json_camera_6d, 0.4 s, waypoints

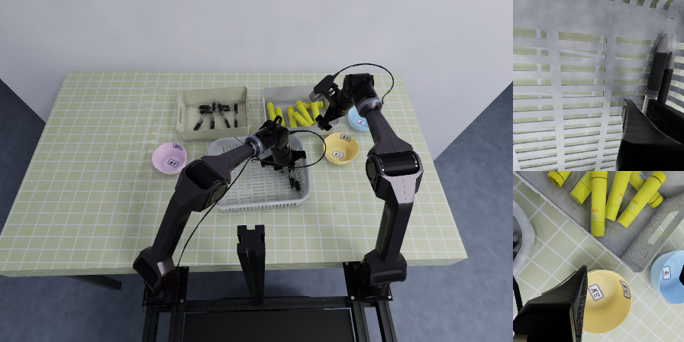R 249 -182 963, -3 18 98, 72 -68 14, 99. L 99 -7 997, 20 45 87, 97 -20 -12, 18. Camera 894, -2 -48 -87
{"right": {"position": [0.249, -0.182, 0.963], "rotation": [-0.699, -0.707, 0.110, 0.715, -0.684, 0.143], "gripper": 0.099}, "left": {"position": [0.099, -0.007, 0.997], "rotation": [-0.123, -0.869, 0.480, 0.972, -0.202, -0.117], "gripper": 0.018}}

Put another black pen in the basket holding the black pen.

{"right": {"position": [0.249, -0.182, 0.963], "rotation": [-0.699, -0.707, 0.111, 0.715, -0.684, 0.143], "gripper": 0.100}, "left": {"position": [0.110, -0.005, 1.003], "rotation": [-0.129, -0.869, 0.477, 0.955, -0.239, -0.176], "gripper": 0.017}}
